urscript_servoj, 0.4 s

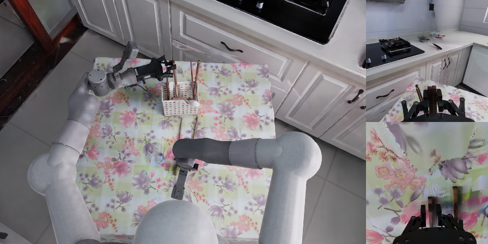R joints 99 12 -125 -95 5 1 56, 362 -14 26, 6 -2 -100, 19 98 0, 17. L joints -80 28 84 -45 -84 3 -53, 651 51 325, 37 -93 -8, -92 -38 12, 14. Camera 39 1 1243, 40 0 -92, 2 -100 1
servoj([1.7311, 0.2098, -2.1825, -1.6611, 0.0830, 0.0243, 0.9808]) # right
rq_move(192) # right
servoj([-1.3983, 0.4953, 1.4664, -0.7862, -1.4640, 0.0524, -0.9261]) # left
rq_move(204) # left

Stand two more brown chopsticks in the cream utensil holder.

servoj([1.7168, 0.2049, -2.1892, -1.6541, 0.0770, 0.0309, 0.9701]) # right
rq_move(189) # right
servoj([-1.3223, 0.4770, 1.4077, -0.7577, -1.3983, 0.0250, -0.9406]) # left
rq_move(255) # left
